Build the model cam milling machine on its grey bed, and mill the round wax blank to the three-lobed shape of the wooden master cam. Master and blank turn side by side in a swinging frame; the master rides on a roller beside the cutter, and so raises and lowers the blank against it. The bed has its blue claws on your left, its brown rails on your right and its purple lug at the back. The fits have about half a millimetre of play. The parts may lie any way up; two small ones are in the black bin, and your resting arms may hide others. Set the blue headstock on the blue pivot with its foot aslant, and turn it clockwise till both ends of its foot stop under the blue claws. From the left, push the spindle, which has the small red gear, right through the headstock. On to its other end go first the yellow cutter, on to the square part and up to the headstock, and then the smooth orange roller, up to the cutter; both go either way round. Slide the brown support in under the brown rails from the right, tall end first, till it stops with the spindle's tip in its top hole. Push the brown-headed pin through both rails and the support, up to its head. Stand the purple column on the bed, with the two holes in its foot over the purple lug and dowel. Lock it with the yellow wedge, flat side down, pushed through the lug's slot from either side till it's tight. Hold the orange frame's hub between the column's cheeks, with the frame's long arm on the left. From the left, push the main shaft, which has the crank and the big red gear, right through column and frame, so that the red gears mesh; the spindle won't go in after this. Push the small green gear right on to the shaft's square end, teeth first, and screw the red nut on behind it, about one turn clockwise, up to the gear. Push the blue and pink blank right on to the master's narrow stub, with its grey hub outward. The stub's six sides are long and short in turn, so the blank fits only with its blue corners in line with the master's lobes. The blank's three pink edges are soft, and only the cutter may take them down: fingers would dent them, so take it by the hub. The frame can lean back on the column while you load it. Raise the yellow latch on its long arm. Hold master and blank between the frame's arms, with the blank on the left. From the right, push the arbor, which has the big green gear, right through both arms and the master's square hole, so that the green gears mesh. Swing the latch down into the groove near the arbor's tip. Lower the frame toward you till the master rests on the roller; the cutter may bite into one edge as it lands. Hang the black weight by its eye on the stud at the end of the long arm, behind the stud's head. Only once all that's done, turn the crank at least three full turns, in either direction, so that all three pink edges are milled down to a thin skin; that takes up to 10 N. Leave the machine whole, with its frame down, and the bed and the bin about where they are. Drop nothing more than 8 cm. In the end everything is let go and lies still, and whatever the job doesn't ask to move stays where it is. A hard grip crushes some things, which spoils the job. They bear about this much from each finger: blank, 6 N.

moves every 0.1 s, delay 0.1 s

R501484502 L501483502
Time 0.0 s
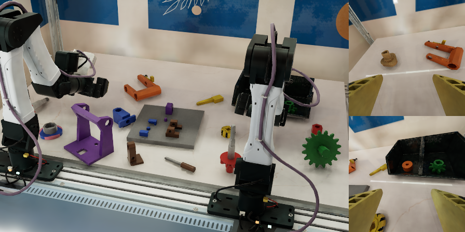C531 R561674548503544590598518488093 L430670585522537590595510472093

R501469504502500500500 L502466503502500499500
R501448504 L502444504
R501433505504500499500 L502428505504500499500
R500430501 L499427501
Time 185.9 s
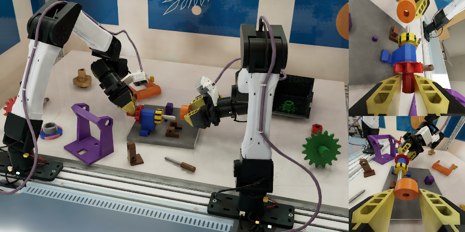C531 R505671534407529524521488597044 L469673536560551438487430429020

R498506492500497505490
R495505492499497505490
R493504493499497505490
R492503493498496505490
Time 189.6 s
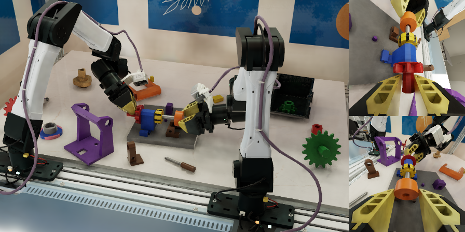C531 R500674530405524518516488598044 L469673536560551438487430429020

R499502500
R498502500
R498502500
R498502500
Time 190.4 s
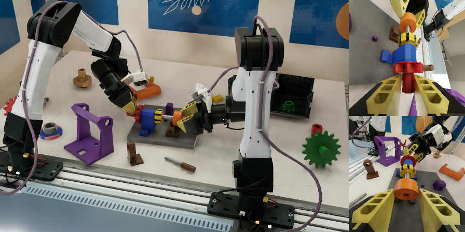C531 R499674531405524519516488598044 L469673536560551438487430429020

R492500501
R492500501
R492499501
R491499501
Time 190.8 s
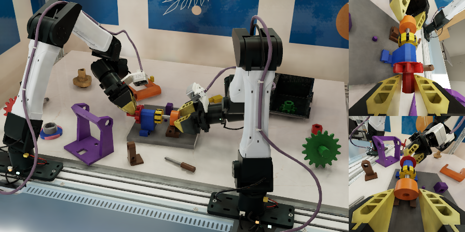C531 R497674531405525519516488598044 L469673536560551438487430429020

R491499501
R491499501
R491499501
R492499501
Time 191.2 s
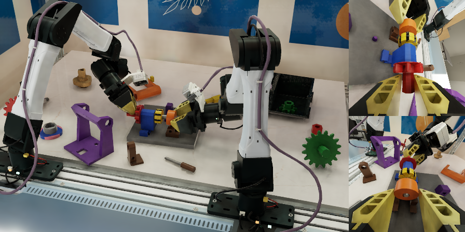C531 R494674532405525519516489598044 L469673536560551438487430429020

R492499501
R492499501
R492499501
R493500501
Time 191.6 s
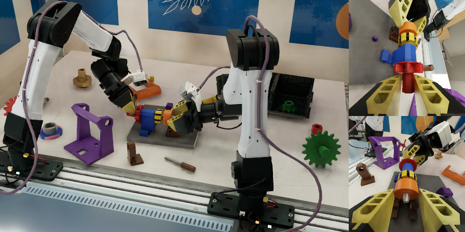C531 R492674532405525519516489598044 L469673536560551438487430429020

R494499501
R495499501
R496499500501499500490
R496498500502498501490
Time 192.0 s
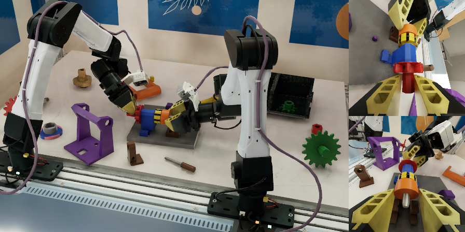C531 R490674533405525519516489598044 L469673536560551438487430429020

R496498499502498501490
R495497499502498501490
R495497499502498501490
R496497499502498501490
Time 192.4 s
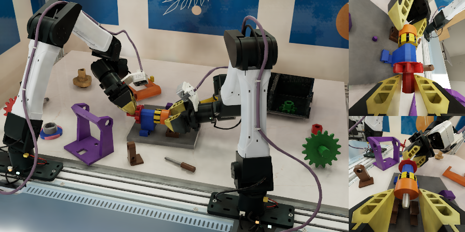C531 R490674533405525519516489598044 L469673536560551438487430429020

R496497499502498501490
R495497499502498501490
R496497499502498501490
R496497499502498501490
R496497499503498501490
R496497499502498501490
R498498499501499500522
R500500500500500500522
R500500500500500500520
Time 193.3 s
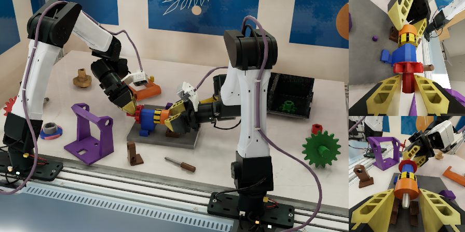C531 R490674532405524518516489598054 L469673536560551438487430429020

R502500501
R502500501
R502500501
R502500501
R502500501
R502500501
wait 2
R511487500503499501491
R521474499506497502491
R525456498506498502495
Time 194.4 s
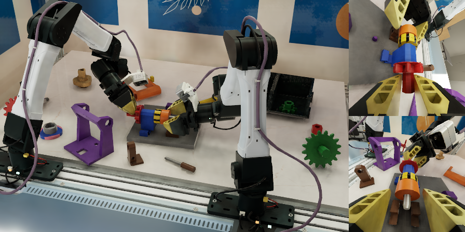C531 R491674532405524518516490598058 L469673536560551438487430429020

R522438498507497502500
R505433492505495498500
R492439485500494495500
R478471478494491490500
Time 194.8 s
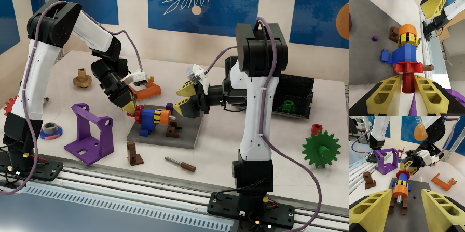C531 R497657534405523520516482597056 L469673536560551438487430429020

R470499474489489485500
R477514479489492486500
R482519479491493483500
R483520478493492481500
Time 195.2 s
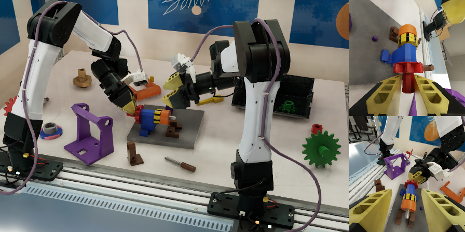C531 R488653527406533507502487599056 L469673536560551438487430429020

R479516473496488479500
R479513469497486479500
R485512467497485479500
R490512465497485478500
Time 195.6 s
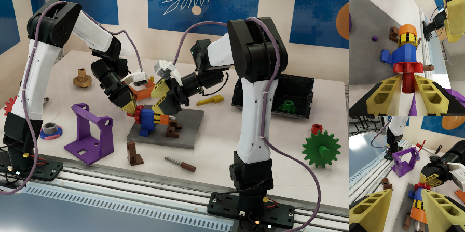C531 R479656519413549493486490599056 L469673536560551438487430429020

R494511463498484478500
R497509461498483479500
R502517466498485481500
R507523472497489484500
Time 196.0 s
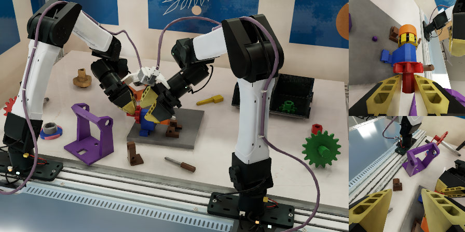C531 R475659509424562480469493595056 L469673536560551438487430429020

R510526477497492487500
R509524481497493489500
R508519482497494491500
R505517486497496493500
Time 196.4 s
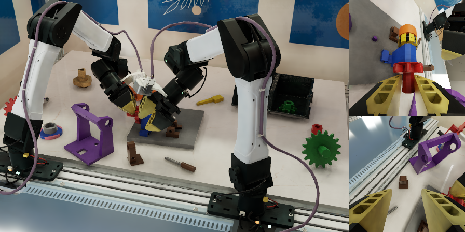C531 R476664506430567476464496593056 L469673536560551438487430429020

R504515489497498495500
R502515492498499496500
R500515495499499496500
R499513496500500497500
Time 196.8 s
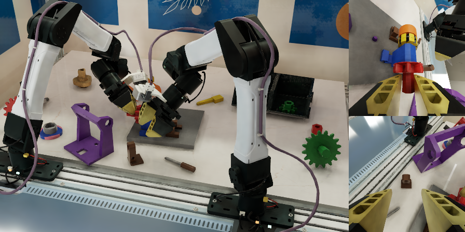C531 R476667504432568474462498593056 L469673536560551438487430429020

R499513497499500497500
R499512497499501497500
R500509497499500497500
R501507496499500497500
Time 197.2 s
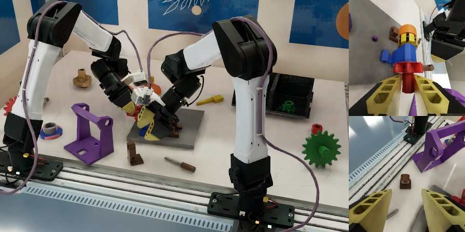C531 R475670504432568474463498593056 L469673536560551438487431429020

R502505496499500497500
R502505495498500496500
R503505495498500496500
R503505495498499496500
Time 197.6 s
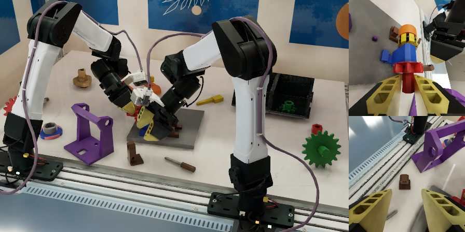C531 R475670504432569475463497593056 L469673536560551438487431429020

R503504495498499497500
R503503496498500497500
R503501496
R502501496
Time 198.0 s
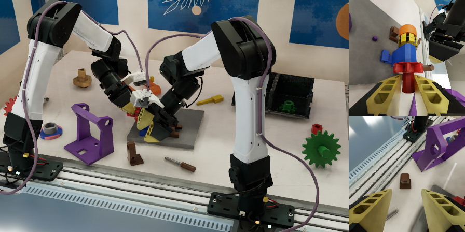C531 R475671504433570475463498593056 L469673536560551438487431429020

R501500497
R501499498
hold
hold
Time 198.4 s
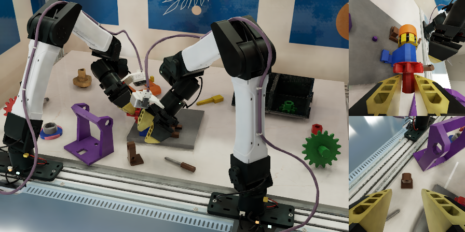C531 R476672503434571474463500593056 L469673536560551438487431429020

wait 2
R498501500
R496503499
R493506499
R491507499
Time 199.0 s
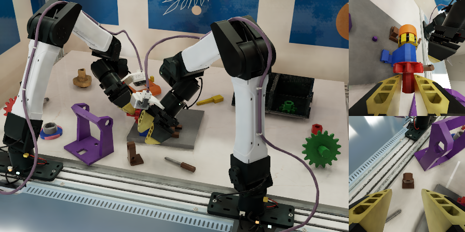C531 R476672502435571473463502593056 L469673536560551438487431429020

R489508502503500502500
R488510503503500502500
R487511504503500502500
R487511504503500502500
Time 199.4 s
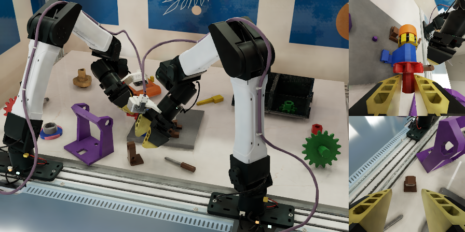C531 R474674500435570472462503593056 L469673536560551438487431429020

R489509505503501502500
R490508506503501502500
R490507506503501502500
R491507506503500501500
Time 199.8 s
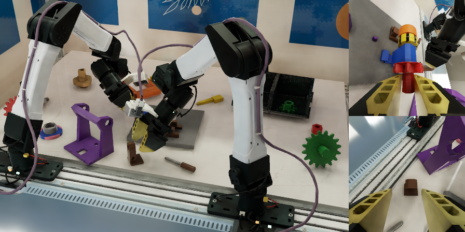C531 R472677499435570472463503593056 L469673536560551438487431429020

R491508505503500501500
R490508504503500501500
R491506505503500502500
R493505505503500502500
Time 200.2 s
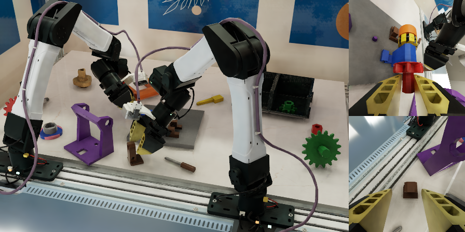C531 R470678499435571472463503593056 L469673536560551438487431429020

R495503506503501502500
R496503506503500502500
R496502506503500502500
R496502506503500502500
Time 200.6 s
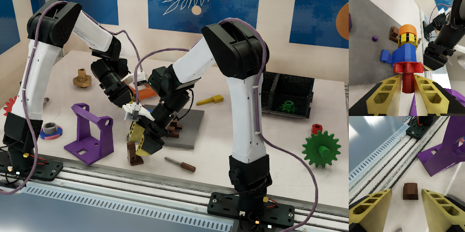C531 R470679499435571472463503593056 L469673536560551438487431429020

R496502505
R498502503
R499501501
hold
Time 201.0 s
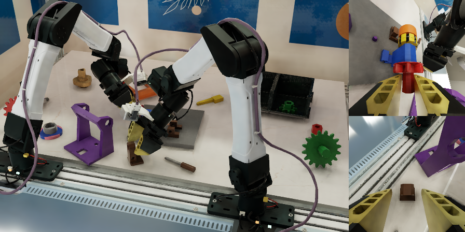C531 R469679500434570474463500593056 L469673536560551438487431429020

hold
hold
R500499500500500500460
R500498500500500501460
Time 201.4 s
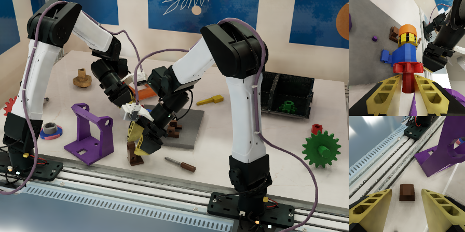C531 R469679500434570474463500593037 L469673536560551438487431429020

R500498500500500501463
R500498500500500500477
R500483501501500501477
R499468502502500502477
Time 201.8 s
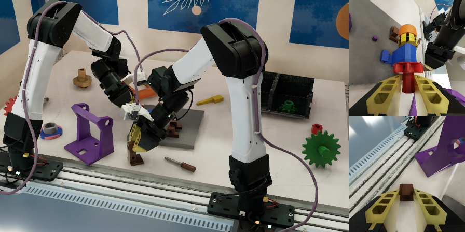C531 R469679500434570474463500593024 L469673536560551438487431429020

R499467502501500501490
R500466501501500500490
R500473500
R501480499
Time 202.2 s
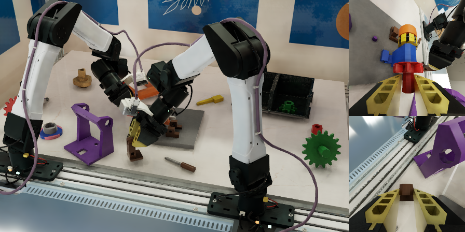C531 R469675500434571473463501593024 L469673536560551438487431429020

R500482500
R499482501
R498481502503500503490
R497481502503500503490
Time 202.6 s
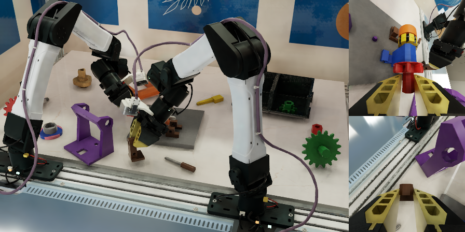C531 R469675500435571472463503593024 L469673536560551438487431429020

R497483503503500503490
R498489502
R499496500
hold
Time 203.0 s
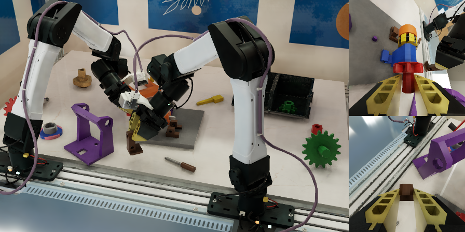C531 R468671501434570475463499593024 L469673536560551438487431429020

hold
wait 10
R501488502
R501476504
R508459512500504500490
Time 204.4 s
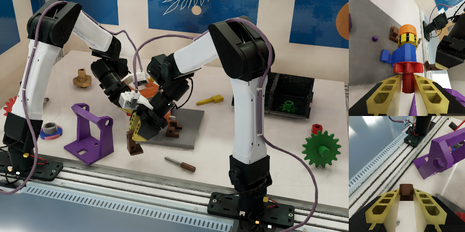C531 R469670501434571474463500593024 L469673536560551438487431429020

R516448520500508501490
R528447526499513500490
R538453530497516499490
R540466526496517498490
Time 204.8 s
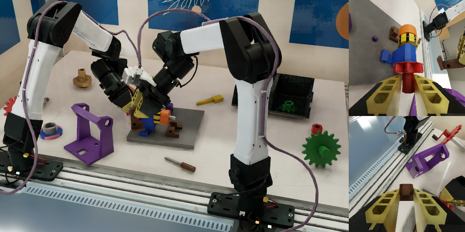C531 R472654508430570483471495596024 L469673536560551438487431429020

R539475522495516498490
R536480517495514499490
R536493519497514499490
R536505520498514500490
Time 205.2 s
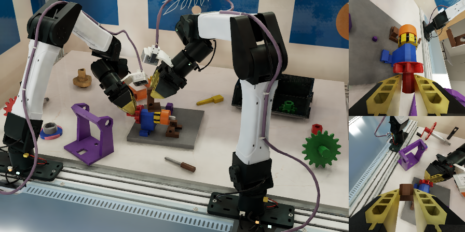C531 R483646517429570493488497599024 L469673536560551438487431429020

R536514520498515500490
R536524518498515500490
R535528519500514500490
R533526520502513501490
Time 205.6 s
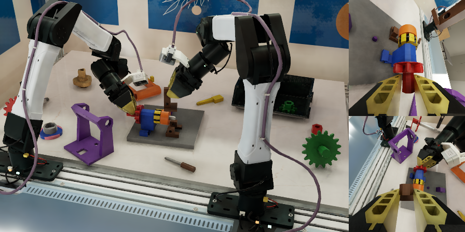C531 R495652523429571502505502600024 L469673536560551438487431429020

R528529518503511501490
R524532516502510501490
R521534513501508501490
R518530513501507500490
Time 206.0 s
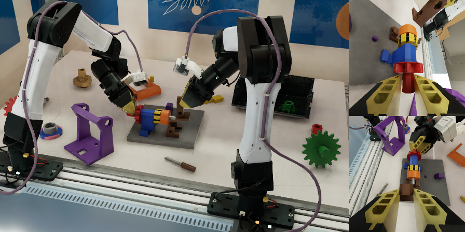C531 R503660526430571509515502599024 L469673536560551438487431429020

R514529511502505500490
R510530508501503500490
R508530505
R508527505
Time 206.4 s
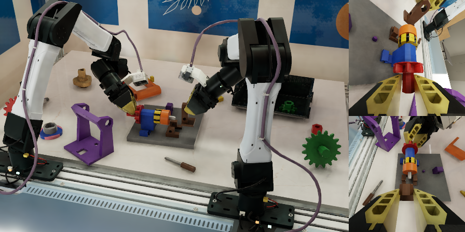C531 R505665527430570513518500598024 L469673536560551438487431429020

R508524505
R508522504
R507520503
R504519502500501500490
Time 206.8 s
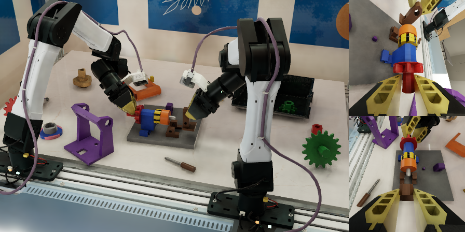C531 R506669528430570514520500598024 L469673536560551438487431429020

R501518502
R499519502
R499516503
R501515502
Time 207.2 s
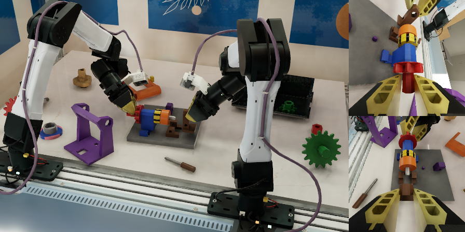C531 R506671529430570516520497598024 L469673536560551438487431429020

R501515500
R501515499
R501515498
R501515498497500500490
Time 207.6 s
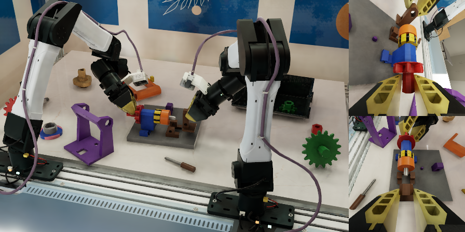C531 R506671529430570517520497598024 L469673536560551438487431429020

R501512498
R501506500
R501501501
hold
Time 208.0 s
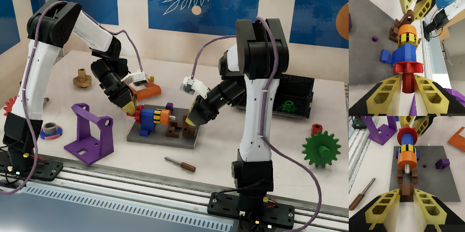C531 R506674529430570515520500598024 L469673536560551438486431429020

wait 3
R499503500
R499506501
R497505501
R496503502
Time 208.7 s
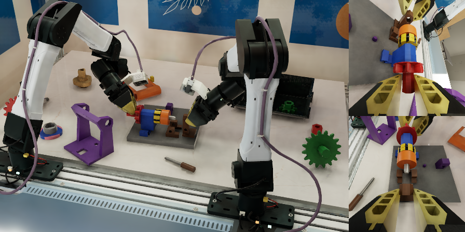C531 R506675529430570515520500598024 L469673536560551438486431429020

R496500502
R495500501
R496500500
R496500500
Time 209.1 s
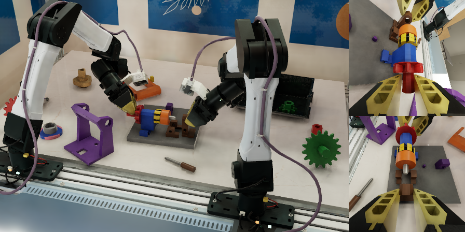C531 R506675530430570515520499598024 L469673536560551438486431429020

R497501500
R497501499
R498500499
R498500499
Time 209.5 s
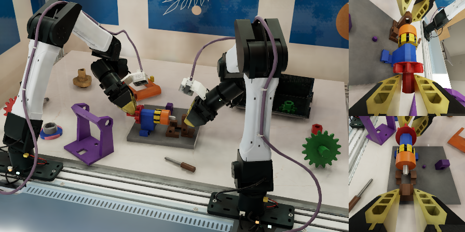C531 R505675530430570515520499598024 L469673536560551438486431429020

hold
hold
hold
hold
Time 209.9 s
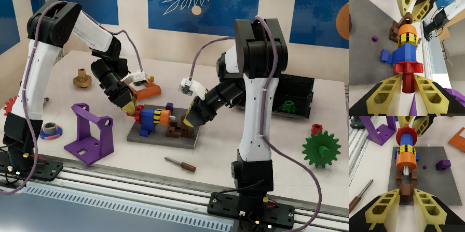C531 R505675529430570515520499598024 L469673536560551438486431429020

hold
hold
R500501500
hold
R499501501
hold
R499501501
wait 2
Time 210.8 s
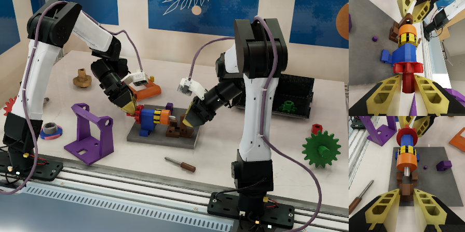C531 R504675529430570514520500598024 L469673536560552438486431429020

R499501502
R499501502
R499501502
R498500502
R496500502
R495500503
R500500500
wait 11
R502500500
R503500499
R505500500
R507501500
R505500500
R504500500
R503501500
R503501500
R503500501
R503500501
R502500501
R502500501
R502501501
R502500501
R502500501
R502500501
hold
hold
hold
hold
hold
hold
R502500501
hold
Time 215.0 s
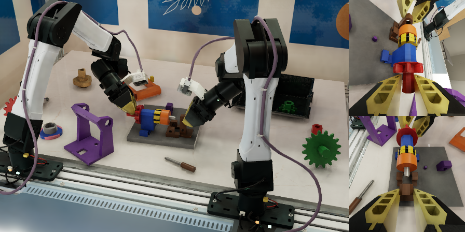C531 R504675529430570515520500598024 L469673536560552438486431429020

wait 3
R500500501
hold
R499500501
R499500502
R498500502
R498500502
